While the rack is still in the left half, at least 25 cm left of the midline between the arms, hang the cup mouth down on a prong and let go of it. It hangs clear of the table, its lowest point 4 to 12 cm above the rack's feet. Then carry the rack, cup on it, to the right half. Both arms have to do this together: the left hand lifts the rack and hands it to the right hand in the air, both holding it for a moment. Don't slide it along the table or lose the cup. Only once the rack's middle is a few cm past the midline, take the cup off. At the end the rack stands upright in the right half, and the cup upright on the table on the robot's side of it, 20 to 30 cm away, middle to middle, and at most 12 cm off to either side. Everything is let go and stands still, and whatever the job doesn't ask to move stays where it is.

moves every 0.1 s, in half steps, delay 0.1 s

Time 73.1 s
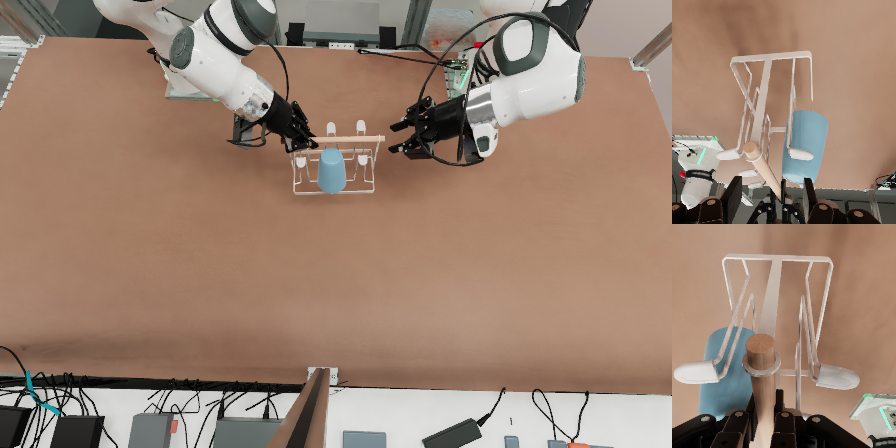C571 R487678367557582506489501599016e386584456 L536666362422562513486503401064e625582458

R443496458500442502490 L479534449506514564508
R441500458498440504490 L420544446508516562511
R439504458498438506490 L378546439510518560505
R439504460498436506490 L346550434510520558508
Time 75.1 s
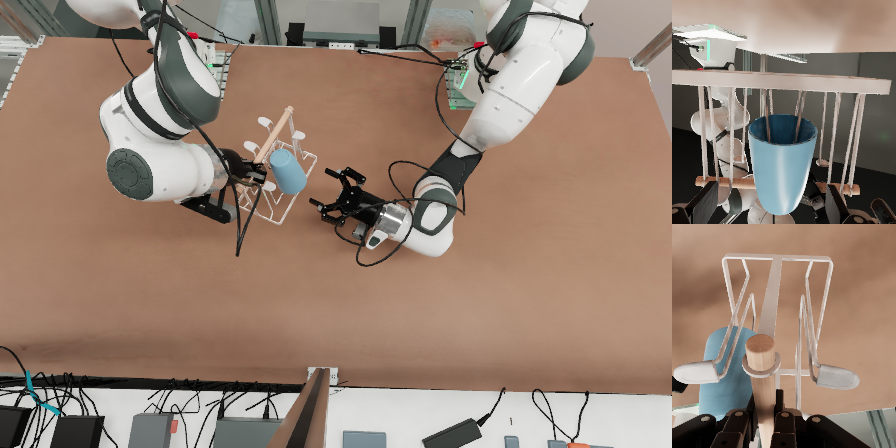C571 R456674349525583549409503541016e392605423 L488689346410490542458501409087e607632400

R492506500 L500502494
R496504500
hold
L502496500
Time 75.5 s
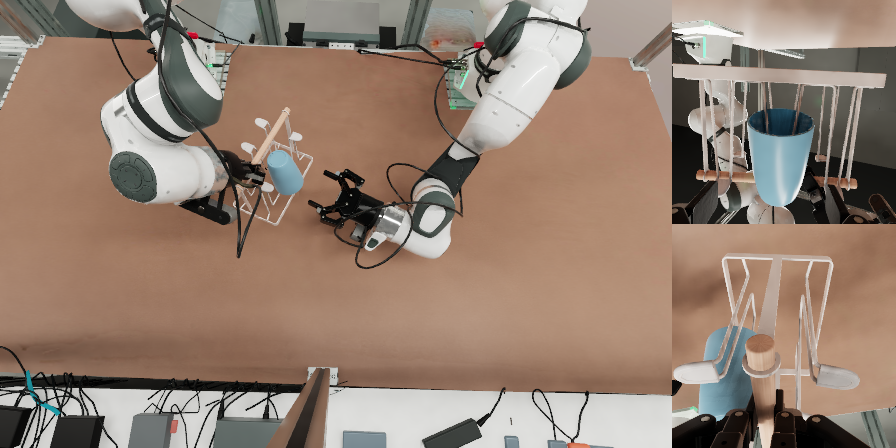C571 R454675349523584550408502540016e392606423 L487690345410488541459500409087e607633400

L502496502
hold
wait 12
L478500511498498498500
L454498517496496498500
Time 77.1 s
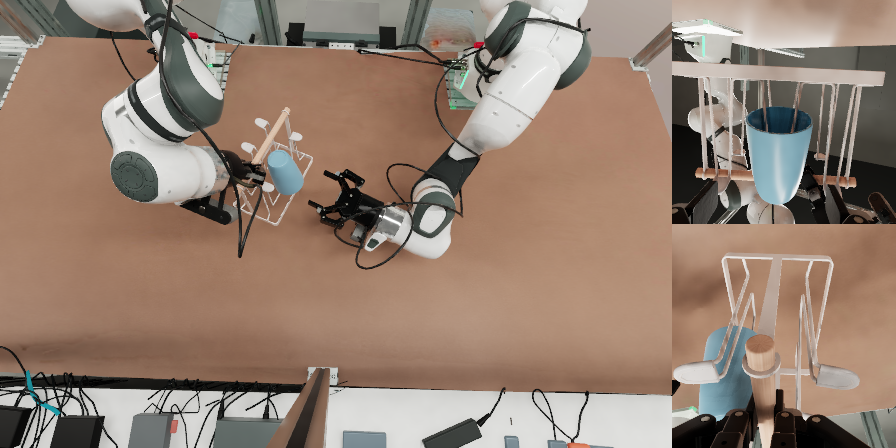C571 R455675349523584550408502539016e392606423 L487689345410487541459500409087e607633400

L429498528496494496500
L411500532496494494500
L409502533496494494500
L417504526496496496500
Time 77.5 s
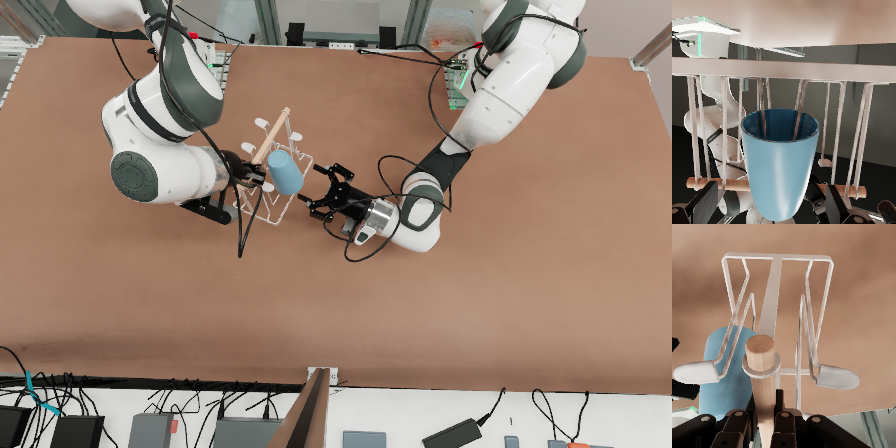C571 R455675349523584550408502539016e392606423 L477688351409488541459499409087e604633401

L434504516498496496500
L448504503
L460504493498494498500
L466502489498494500500
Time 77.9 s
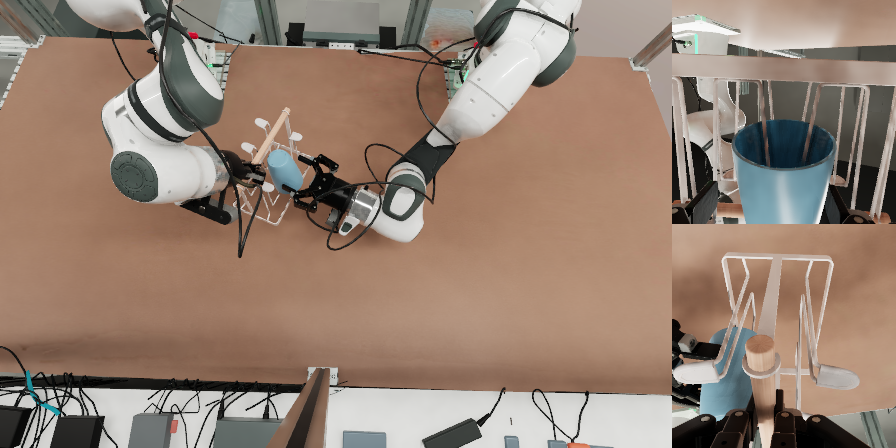C571 R455675349523584550408502539016e392606423 L470688355410489541459499409087e600633403

L470502487
L472504487
L474504485
L476506485
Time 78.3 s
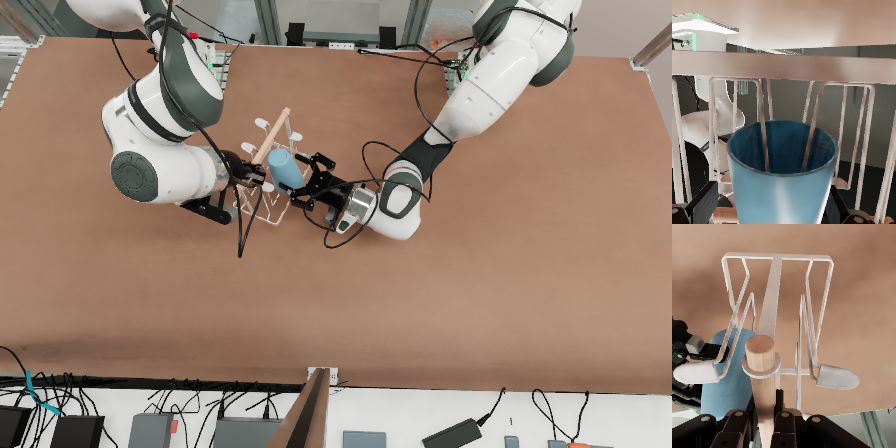C571 R455675349523584550408502539016e392606423 L469688356409489541459499409087e600633403

L476506483
L476504483
L476504483
L476504483
L478506483
L477506481
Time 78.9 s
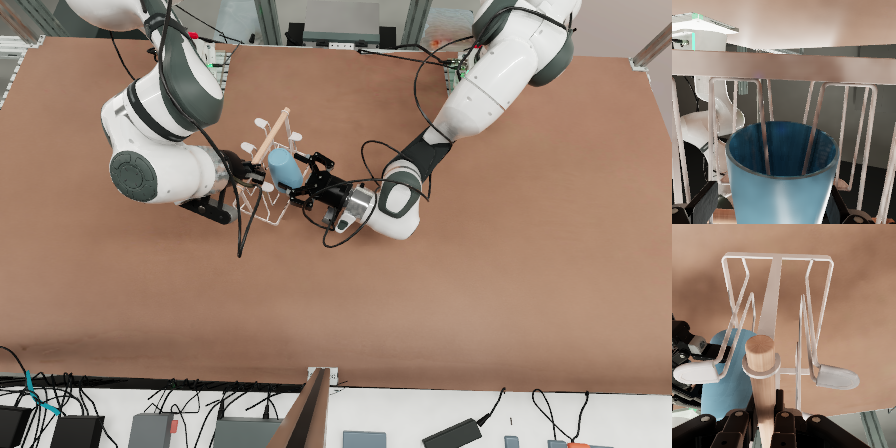C571 R454674349523584550408502539016e392605423 L468688356409489540460499409087e599633403

L482506485
L486508488
L494508492
L498508494
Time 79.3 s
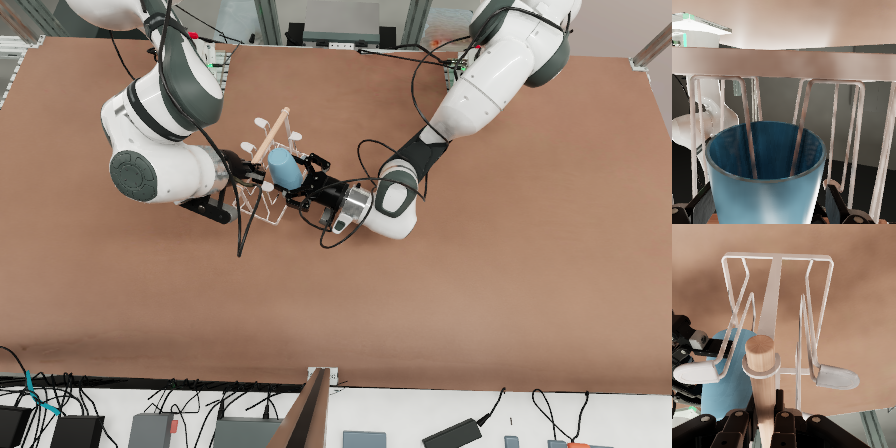C571 R454674350523584550408502539016e392605423 L465688355408490539461498408087e598634403

L502504496
hold
L502496502
L502494504
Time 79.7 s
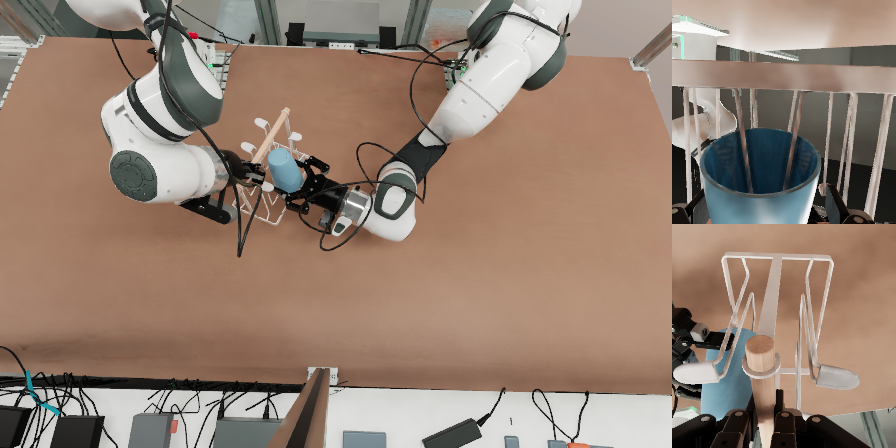C571 R454675349523584550408502540016e392605423 L465689354408490538462498408087e598635403

L502496504
L502496504
L502496504
L504496504
L504496504
L504496504
L504498502
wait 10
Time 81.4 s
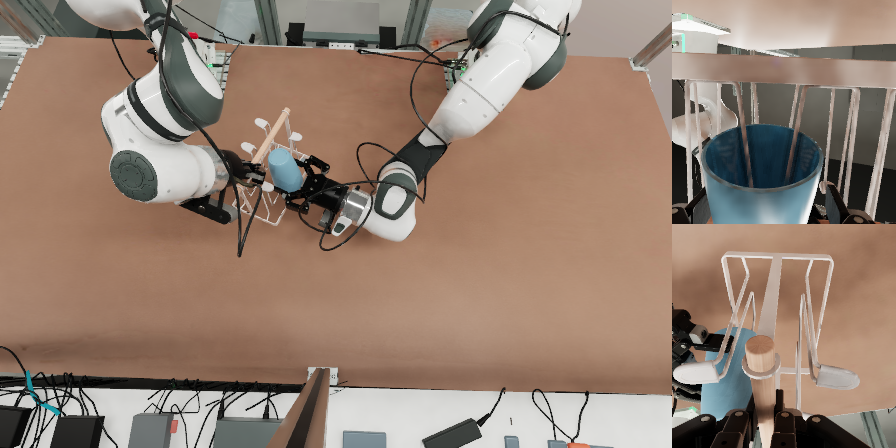C571 R454675349523584550408502540016e392605423 L465689354409489539461498408087e598635403

L500502504
L500502506
L500502508
L500502512
L500502510
L500500510
L500500506
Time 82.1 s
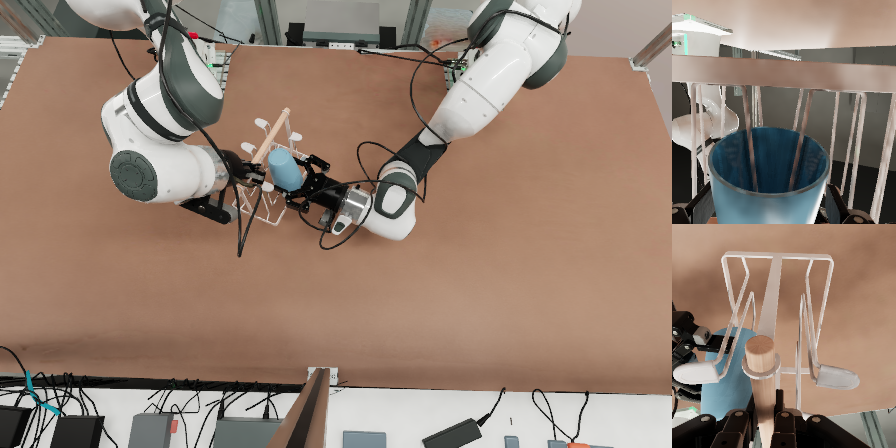C571 R454675349523584550408502540016e392605423 L465689355409490539461499408087e598635403

L498498504
hold
hold
hold
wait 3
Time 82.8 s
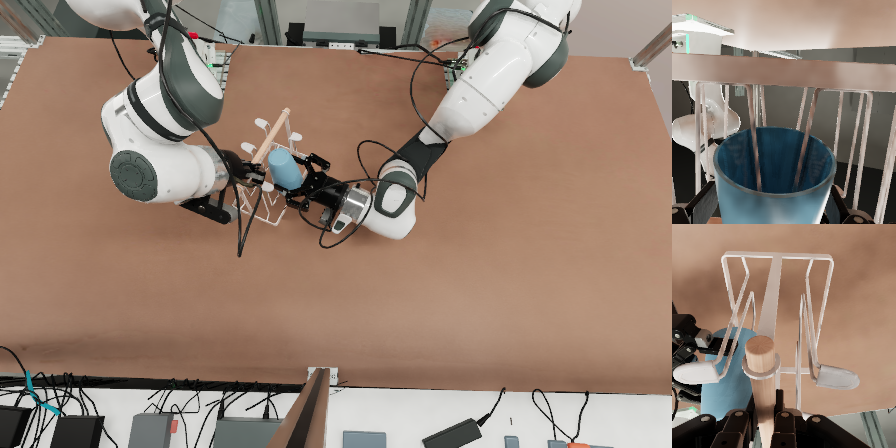C571 R454675349523584550408502540016e392605423 L465689356409490540460499408087e598634403

hold
hold
hold
hold
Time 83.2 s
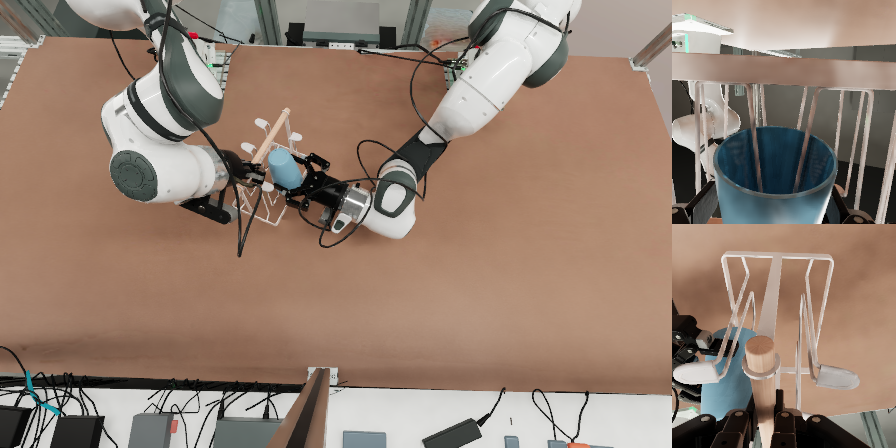C571 R454675349523584550408502540016e392605423 L465689356409489539461498408087e598634404

hold
L500502498500500498460
L500502498500500498460
L502500498500500500460
L502500500500500500460
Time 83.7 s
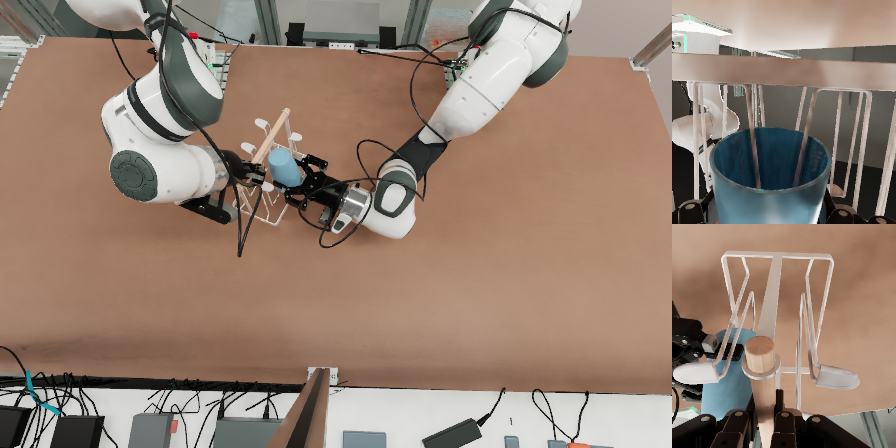C571 R454675349523584550408502540016e392605423 L465689356409490539461498408074e598634404

L502500500500500500460
L502500500500500500460
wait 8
R500504500 L500496500
R500508500 L500492500
R500522498 L500480498
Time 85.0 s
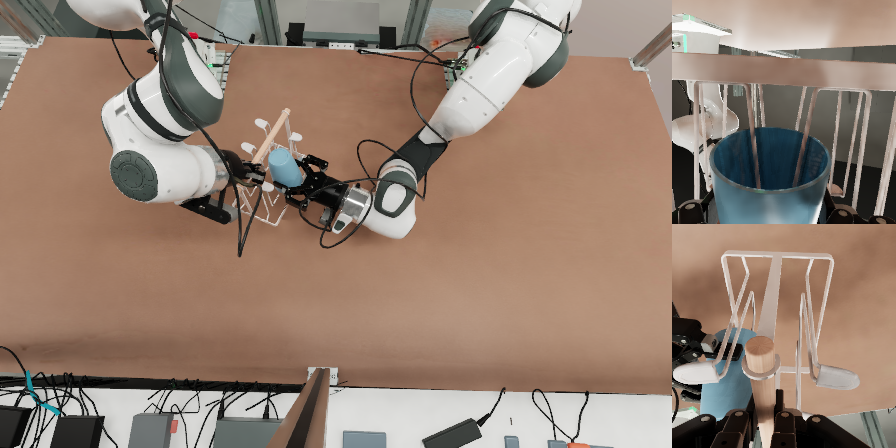C571 R455675349523584550408502540016e392605423 L465689355408490539461498408074e598634404

R500534498 L500470498502500502490
R498548498 L502458498
R498556498 L502450496
R500562498 L502446496
